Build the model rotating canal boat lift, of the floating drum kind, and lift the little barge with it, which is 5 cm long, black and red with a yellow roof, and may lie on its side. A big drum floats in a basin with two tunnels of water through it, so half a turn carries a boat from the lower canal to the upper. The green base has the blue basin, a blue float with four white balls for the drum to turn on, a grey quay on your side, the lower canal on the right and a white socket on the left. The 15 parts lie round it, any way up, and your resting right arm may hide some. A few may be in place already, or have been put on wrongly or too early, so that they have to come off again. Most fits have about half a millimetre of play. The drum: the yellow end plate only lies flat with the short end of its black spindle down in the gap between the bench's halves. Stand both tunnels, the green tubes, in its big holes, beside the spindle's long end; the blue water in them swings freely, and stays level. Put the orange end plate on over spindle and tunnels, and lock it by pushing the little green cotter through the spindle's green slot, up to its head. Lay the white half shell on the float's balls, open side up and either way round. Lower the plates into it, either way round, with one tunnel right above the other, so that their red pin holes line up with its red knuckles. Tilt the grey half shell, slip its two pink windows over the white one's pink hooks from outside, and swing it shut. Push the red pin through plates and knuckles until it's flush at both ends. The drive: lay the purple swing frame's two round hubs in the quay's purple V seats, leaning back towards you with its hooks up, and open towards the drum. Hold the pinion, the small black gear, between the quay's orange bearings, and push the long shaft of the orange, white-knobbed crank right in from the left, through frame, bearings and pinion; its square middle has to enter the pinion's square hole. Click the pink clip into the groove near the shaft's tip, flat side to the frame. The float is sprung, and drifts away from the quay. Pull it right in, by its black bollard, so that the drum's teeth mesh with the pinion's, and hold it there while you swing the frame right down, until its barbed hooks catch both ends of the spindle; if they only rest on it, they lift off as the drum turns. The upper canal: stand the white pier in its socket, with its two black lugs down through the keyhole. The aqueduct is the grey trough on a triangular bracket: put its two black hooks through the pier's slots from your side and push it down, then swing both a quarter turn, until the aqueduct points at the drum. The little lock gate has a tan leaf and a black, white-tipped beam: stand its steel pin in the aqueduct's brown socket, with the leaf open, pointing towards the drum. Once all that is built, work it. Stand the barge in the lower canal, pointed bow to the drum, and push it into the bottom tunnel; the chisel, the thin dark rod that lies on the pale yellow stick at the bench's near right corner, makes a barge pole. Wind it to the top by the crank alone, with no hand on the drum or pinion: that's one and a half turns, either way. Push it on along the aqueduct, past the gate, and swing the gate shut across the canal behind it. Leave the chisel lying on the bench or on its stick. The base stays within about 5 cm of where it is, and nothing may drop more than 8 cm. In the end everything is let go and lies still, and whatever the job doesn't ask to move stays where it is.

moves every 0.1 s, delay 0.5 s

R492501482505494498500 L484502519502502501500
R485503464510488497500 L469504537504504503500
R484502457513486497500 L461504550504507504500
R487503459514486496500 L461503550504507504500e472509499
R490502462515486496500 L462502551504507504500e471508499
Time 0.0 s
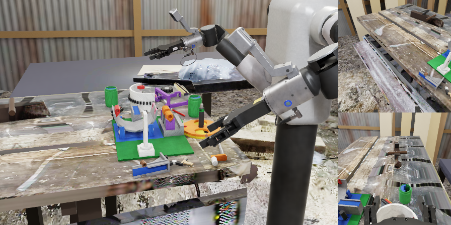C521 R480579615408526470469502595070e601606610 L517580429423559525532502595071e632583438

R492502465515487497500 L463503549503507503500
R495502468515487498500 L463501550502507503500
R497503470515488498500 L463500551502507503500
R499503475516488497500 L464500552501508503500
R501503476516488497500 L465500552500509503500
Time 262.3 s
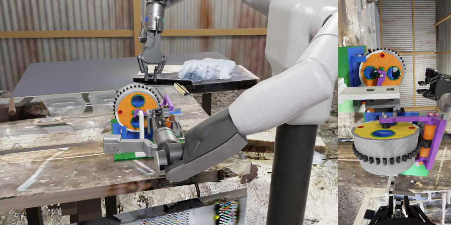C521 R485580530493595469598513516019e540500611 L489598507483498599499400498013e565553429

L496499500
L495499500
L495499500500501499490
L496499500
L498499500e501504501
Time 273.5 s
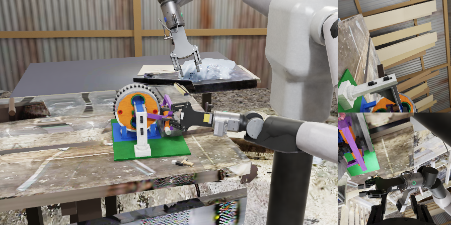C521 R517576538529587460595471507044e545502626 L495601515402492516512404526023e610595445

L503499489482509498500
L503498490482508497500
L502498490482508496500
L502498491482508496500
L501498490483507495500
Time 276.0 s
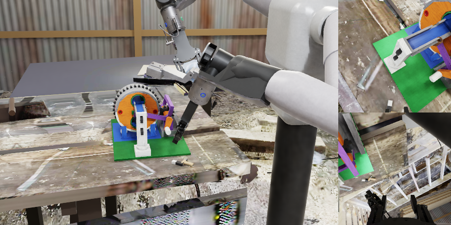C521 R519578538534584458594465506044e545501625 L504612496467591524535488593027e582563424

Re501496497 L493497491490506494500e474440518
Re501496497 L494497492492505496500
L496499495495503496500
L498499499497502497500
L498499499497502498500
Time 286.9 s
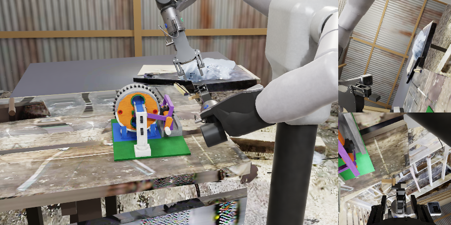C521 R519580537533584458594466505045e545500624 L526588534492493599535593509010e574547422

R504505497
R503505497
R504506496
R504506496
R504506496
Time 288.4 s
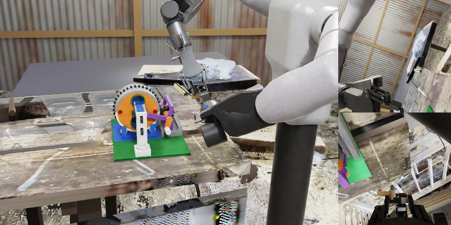C521 R524590533533584458594466504034e542504623 L526588534492493599535593509010e574547422

hold
L500500501500500500514
L500500501500500500507
L500500500500500500505
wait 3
L501502477
L503504455
R497501502 L491508445498491498500
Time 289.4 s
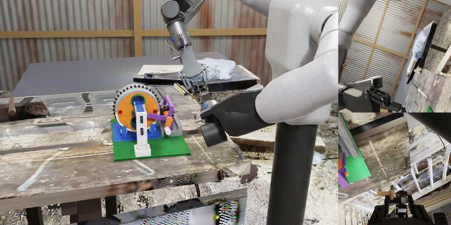C521 R524589532533584458594466505034e542504623 L526587534492493599535593509017e575547422

L479511447496483497500
L468514454496482496500
L459515461496484496500
R492498498501508501490 L463513472496488498500e503505500
R483497495502515503490 L470510479497491499500e501506501
R480495494502517505490 L475508484498492499500
R479493494502518505490 L477509486498493499500
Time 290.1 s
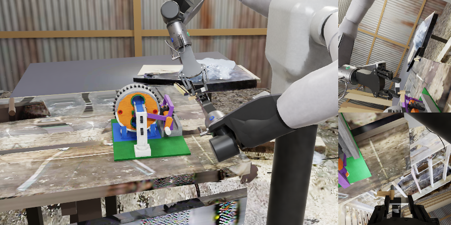C521 R524590532533585458594466505034e542504623 L523589516482495598535593511017e585544418

R478492494502518505490 L478507487498494499500
R477492493502517505490 L478508485498493499500
R477491493503517505490 L481507487498494499500
R476491493503517505490 L484506489498495499500
R475490493503517505490 L488504491499496499500
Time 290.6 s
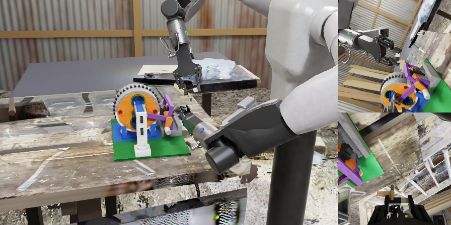C521 R517589531522587455594469487034e542504624 L507595502462501592537592514017e586545417

R475491493503518505490e504481483 L490503493
R475492494503518505490e504481481 L493503495499498500500
R475493495503517506490 L495502497
R477494495503517506490 L498501498
R479495495503517505490
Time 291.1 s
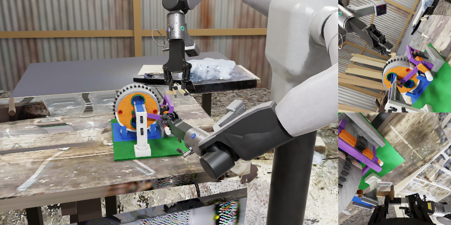C521 R504585528498590456585479452034e543501622 L496598496452504588537591516017e584546418

R480496495503518505490
R480497495503518505490
R483500496504517505490e496500480
R485502496504517505490e494503481
R491506494502517504490
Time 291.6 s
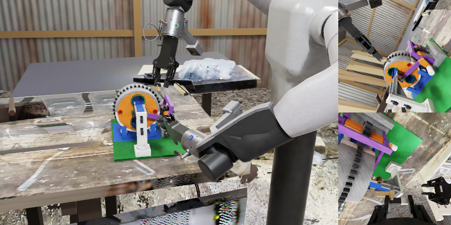C521 R492582525477590464566487426034e544494613 L494598494450504586537591517017e584546418

R492508495502517504490
R495511497503518504490
R497514499503518504490e490513480
R500516498502509502490e489516491
R503517496
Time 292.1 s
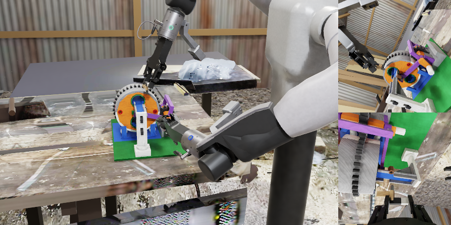C521 R483582524460589480538496408034e543492603 L494599494450505586537591517017e584546418

R502513499
R501510499
R501507499e493511503
R501505499e493512504
R502504499
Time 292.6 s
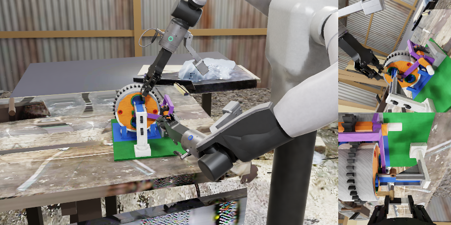C521 R480587524451587494514501401034e540496595 L494599494450505586537591517017e584546418

hold
hold
hold
hold
hold
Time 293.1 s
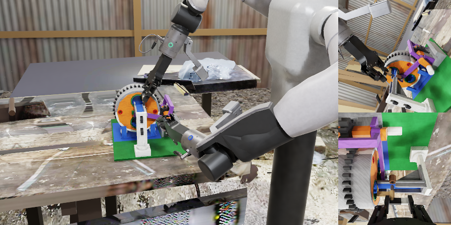C521 R480591524451587494514501401034e538500595 L494599494450505586537591517017e584546418

hold
R501502500500500501490
R501505500500500502490
R502507500
R501508500
R501505500e495509503
R500506500e494511504
R501507499
R501505500
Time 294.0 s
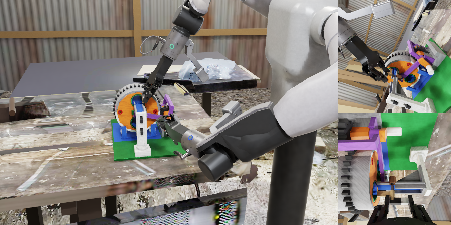C521 R480592524450586494514501401034e537501596 L494599494450505586537591517017e584546418

hold
hold
hold
hold
R500500500500500500514
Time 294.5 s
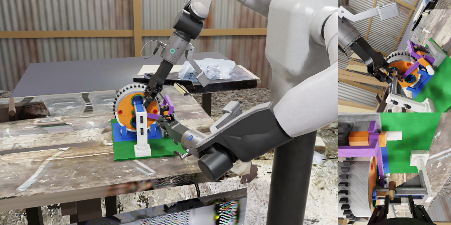C521 R481595524450586494514502401034e536504596 L494599494450505586537591517017e584546418

R500500500500500500507
R500500500500500500505
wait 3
R510483501
R520466502
R514454507502492502500
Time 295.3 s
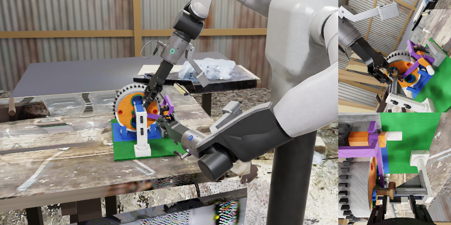C521 R481595524450586494514502401040e536503597 L494599494450505586537591517017e584546418

R505453514504485504500
R494464524504485504500
R490476529504487503500
R489485530504490502500
R488492531504491500500e505507531
R486497533504491500500e503512531
R485501533503492499500
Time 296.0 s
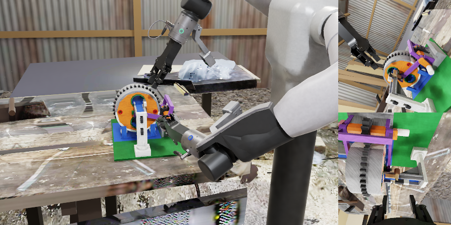C521 R486580528449586491527506404040e541496605 L494599494450505586537591517017e584546418

R485505533504492498504
R483508534505493498500
R483510534504494497500
R484513533504494497500
R484515533504494497500
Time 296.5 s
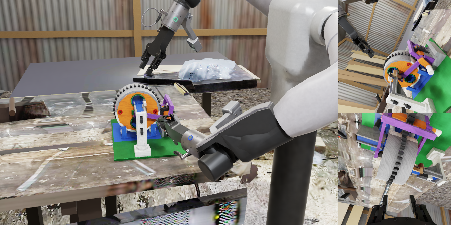C521 R481574542449585488544514411040e545496619 L494599494450505586537591517017e584546418

R485516532504494496500
R485517530504494495500
R485519529505494495500
R486521529505495495500
R486522527504495494500e496498493
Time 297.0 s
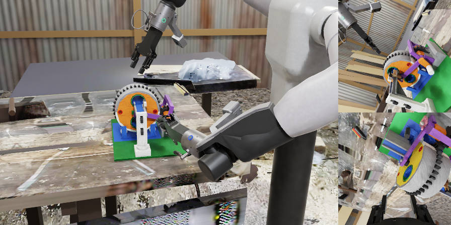C521 R472578559454588488559520422043e547502630 L494599494450505586537591517017e584546418

R486524527505494493500e495493487
R484521529507494495500
R486523526506494494500
R488528524506493493500
R487529524506493493500
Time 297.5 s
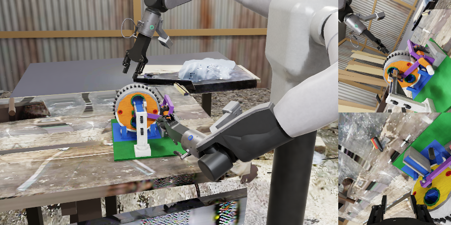C521 R465588573463592490570521431043e545509632 L494599494450505586537591517017e584546418

R489530521506493492500
R491529518506493492500e484524482
R493525513506494493500e486527486
R496519506502497495500
R497516502502496496500
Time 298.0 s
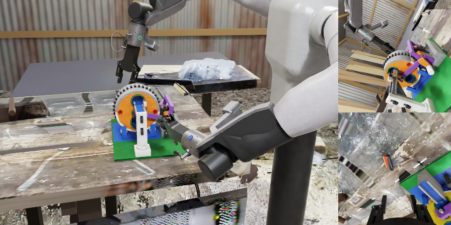C521 R458600586475597495581518443043e540510625 L494599494450505586537591517017e584546418

R497514503503496496500
R498513502503497496500e494518492
R498511502502498497500e496518497
R500510498500499498500
R499508500501498498500
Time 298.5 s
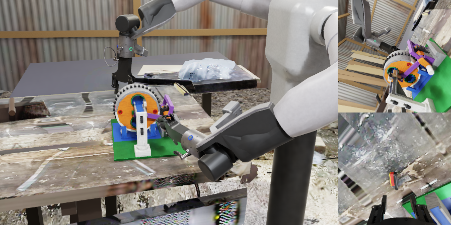C521 R455611593487599500588512454043e534518617 L494599494450505586537591517017e584546418

R499507500501498498500
R499507502501498498500
R500508502501498498500
R499505501
R499502500
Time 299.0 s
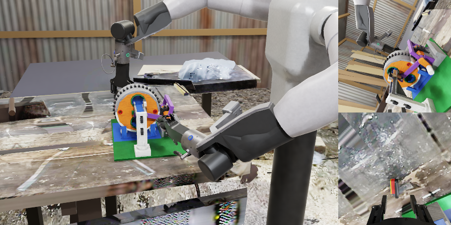C521 R454617594492600504591509459043e532525613 L494599494450505586537591517017e584546418

hold
hold
hold
hold
R500510501
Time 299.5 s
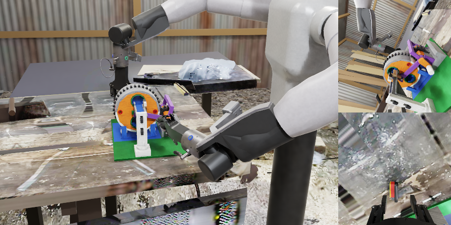C521 R454619594495600505592507462043e530528610 L494599494450505586537591517017e584546418

R501520501
R501523500
R501519498
R502509498
R504502497
R504496497
R502493498
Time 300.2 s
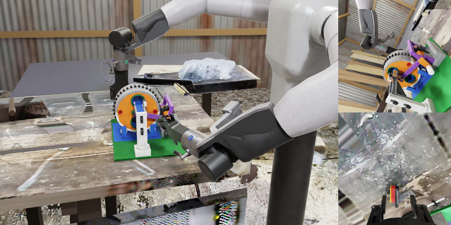C521 R454624595495600505592507462043e530530610 L494599494450505586537591517017e584546418

R502492498
R503493498
R504494497
R504494497
R505495497
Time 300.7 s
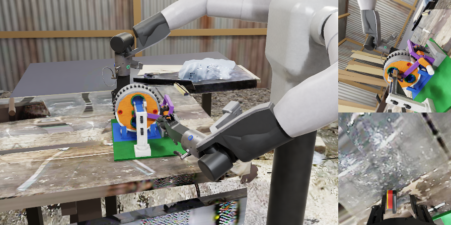C521 R456627594495600505592506462043e530532610 L494599494450505586537591517017e584546418

R505496497
R503498498
R500498499
R497499500499500499484
R494499501499500498484
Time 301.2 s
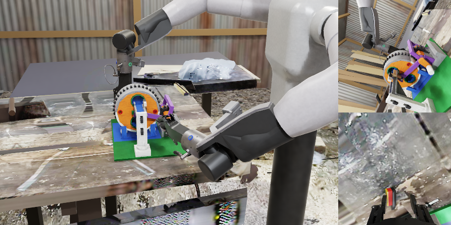C521 R458625593495600505592507462043e531529612 L494599494450505586537591517017e584546418

R494500503500500498489
R494501503500500498500
R494501502499500498500
R494501502
R497501502
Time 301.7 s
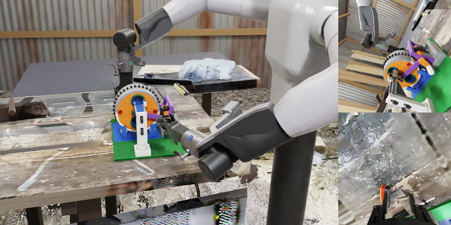C521 R459624592496600504592505462039e531528613 L494599494450505586537591517017e584546418

hold
hold
hold
R497500501
R493500503501501502500
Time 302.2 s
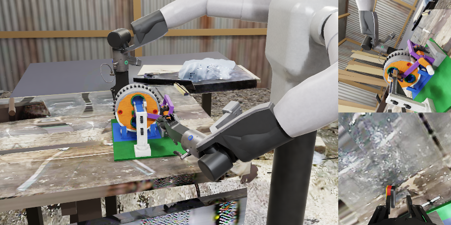C521 R456624594499600503593502462028e530532608 L494599494450505586537591517017e584546418

R491500503502501503500
R492500503502501504500
R495500501
R499502500
R499504500
R499506500
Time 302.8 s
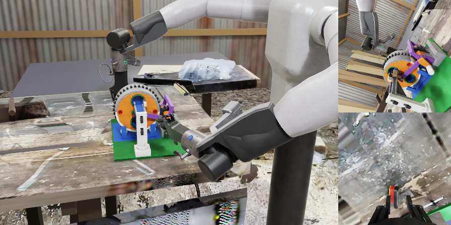C521 R454624594498600504592504462028e529533607 L494599494450505586537591517017e584546418

R499507499
R499505498
R499503498499500500491
R499501498499500500491
R500501499499500500474
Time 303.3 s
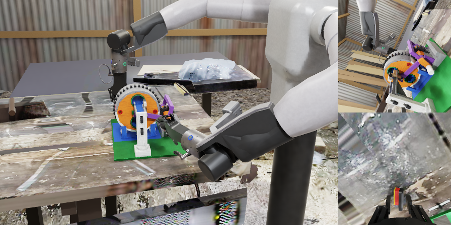C521 R453625596495600506592507461028e529533607 L494599494450505586537591517017e584546418

R500500498499500500479
R500500499500500500483
R500500499500500500483
R500500499500500500483
hold
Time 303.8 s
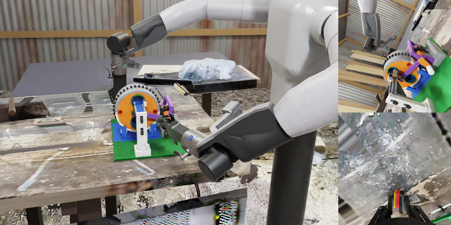C521 R452627596495600505592507461019e529535606 L494599494450505586537591517017e584546418

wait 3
R500497500
R500494500
R504491504500508500490
R507489509500516500490
R508491510499518501490
R509493509499518501490
R510495509499518501490
R509495509499518501490
R510496509499518500490
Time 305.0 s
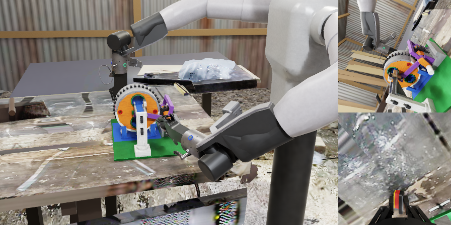C521 R454625596496600506589506454018e530533608 L494599494450505586537591517017e584546418

R510497509499518501490
R510499509499518501490
R511499508499518500490
R508496515502518501490
R508495516502519501490
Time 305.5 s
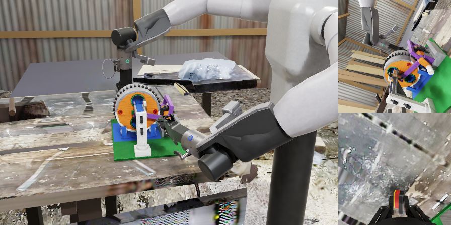C521 R458623602497600507568508427018e532530616 L494599494450505586537591517017e584546418

R509497515501518500490
R509499514501518500490
R509499513501518501490
R509499513501518501490e507498516
R509500513501518501490e508501518
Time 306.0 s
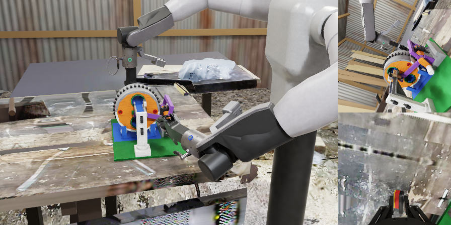C521 R464623605498600506540507409018e534526621 L494599494450505586537591517017e584546418

R510502509499519501490
R510503510500517500490
R508501511501514500490e507504515
R506501508500511501490e508509518
R506503503498510501490
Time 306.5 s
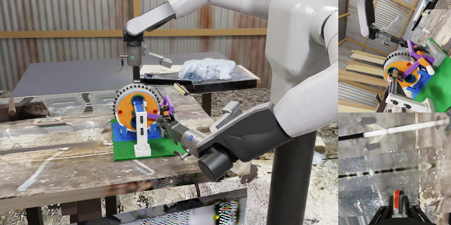C521 R468622612500600508507508401018e536522625 L494599494450505586537591517017e584546418

R505503503499509500490
R504503504500508500490
R504503505500507500490e506511512
R505502505500507500490e507513514
R503503501499505500490
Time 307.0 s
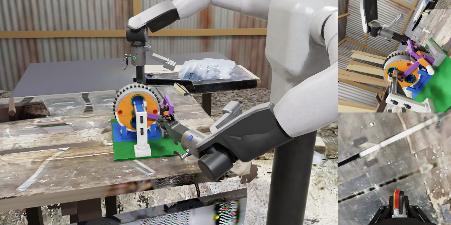C521 R473624616501600508481508402018e540524632 L494599494450505586537591517017e584546418

R502501499
hold
hold
hold
hold
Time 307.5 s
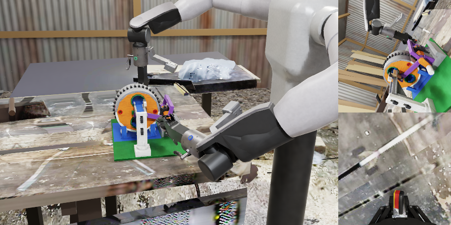C521 R475625618502600508469508405018e542527636 L494599494450505586537591517017e584546418

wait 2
R499503500
R500506500
R500506500
R500503500
hold
R500501500500500500514
R500501500500500500508
R500500500500500500506
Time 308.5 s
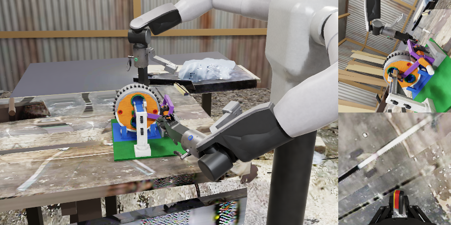C521 R475626618502600508468508406018e542527636 L494599494450505586537591517017e584546418

R500500500
R500501500
R500501500
hold
hold
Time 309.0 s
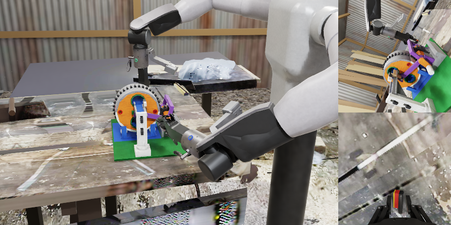C521 R475627618502600508468508406025e542528636 L494599494450505586537591517017e584546418

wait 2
R499492500
R500484500
R499485500499491502505
R499491501497483503505
R500495500496481503508
R500495501496481504506
R500496500496481504509
R501498500496482503506
R502499499496482503509
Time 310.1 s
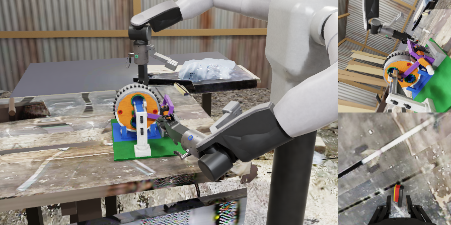C521 R474623618500600507476507403028e543526637 L494599494450505586537591517017e584546418

R502499500496481503506
R502499500496481503509
R502500499496482503506e509496508
R503500500496482503509e507488505
R501498503498481504506
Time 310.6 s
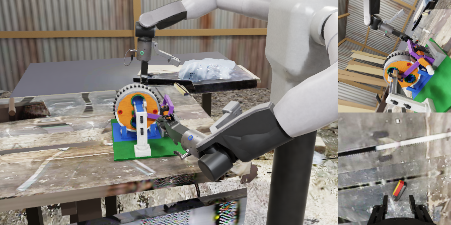C521 R473620619491600500511501401040e548528644 L494599494450505586537591517017e584546418

R500498503498481504509
R500499502497481504506
R501500503497481504509
R501500504497481503506
R500500504497482503500
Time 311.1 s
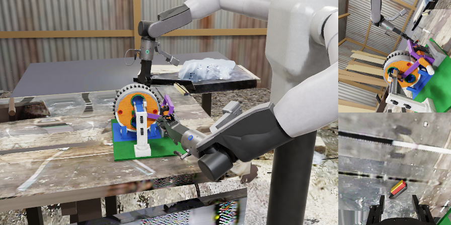C521 R473620618486599490545497411052e552529648 L494599494450505586537591517017e584546418

R499500504498482504500
R499500503498482504500
R499501504497482504500e502508503
R499502504497481504500e501509503
R500504502496482504500
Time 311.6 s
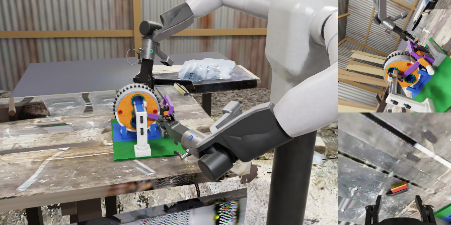C521 R473620619485597479574497433063e554526650 L494599494450505586537591517017e584546418

R500503502498490502500
R500501502
hold
hold
hold
